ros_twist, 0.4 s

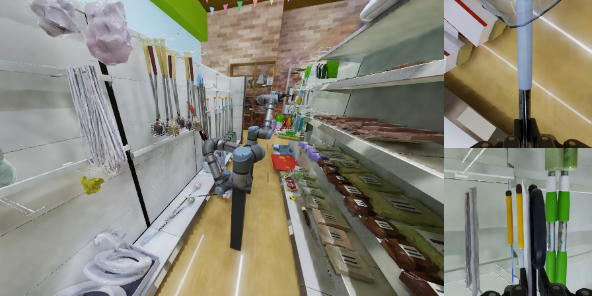R -427 -1139 1109, -83 -55 -9, 55 -84 3, 15. L 249 64 132, 25 -12 -96, -54 80 -25, 12. Camera -112 1117 1093, 29 -89 -37, -95 -31 0

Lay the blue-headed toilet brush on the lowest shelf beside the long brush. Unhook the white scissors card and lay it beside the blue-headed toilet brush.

right_twist: {linear: {x: 0.092, y: 0.093, z: -0.076}, angular: {x: -0.04, y: -0.07, z: 0.24}}
right_gripper: {position: 0.000}
left_twist: {linear: {x: -0.192, y: -0.044, z: -0.021}, angular: {x: 0.09, y: 0.12, z: -0.50}}
left_gripper: {position: 0.000}
